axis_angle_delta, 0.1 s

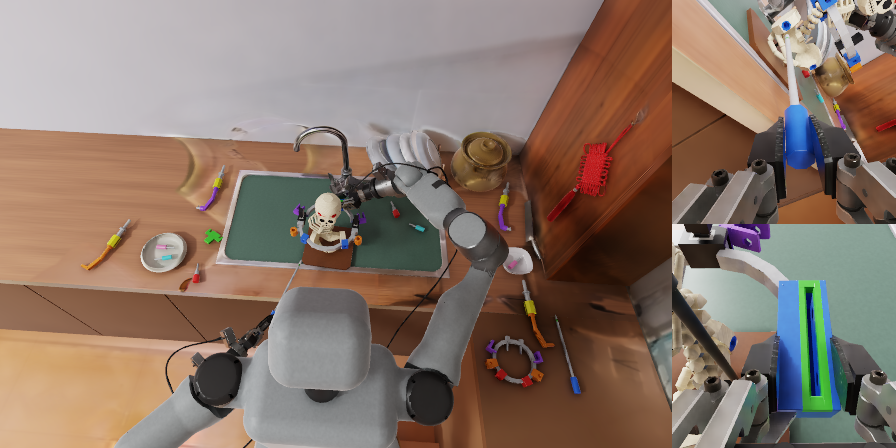R 632 25 138, 7 78 -62, 100 -9 0, 31. L 245 188 62, 83 -54 -13, -17 -46 87, 16. Camera -163 -35 1227, 55 3 -84, 6 -100 0

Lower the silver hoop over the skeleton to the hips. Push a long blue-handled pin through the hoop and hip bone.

right position: -0.1 -0.1 -3.4; rotation: 0.15 -0.55 0.82 0.2; gripper: 2.1
left gripper: 0.0
